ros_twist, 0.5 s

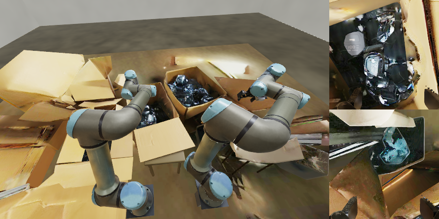R 498 -571 626, 25 0 -97, 17 98 5, 88. L 700 228 517, 17 0 -98, 0 100 0, 87. Camera -123 53 1306, 66 -4 -75, -9 -100 -3

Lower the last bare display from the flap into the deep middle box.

finished: true
